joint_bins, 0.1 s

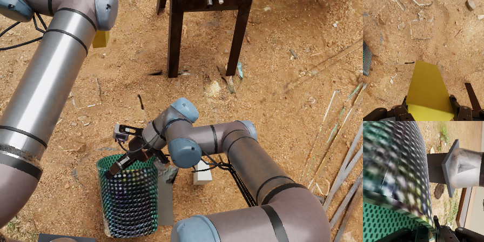R joints 104 -69 123 -109 -40 -50, 266 157 283, -55 64 -53, -45 31 84, 11. L joints 81 -71 80 -106 -103 65, 660 231 504, 9 -25 -96, 96 29 2, 60. Camera 152 16 1307, 28 -5 -96, 9 -99 8

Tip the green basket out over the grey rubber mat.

127 129 129 130 128 127 0 128 128 128 128 128 128 58
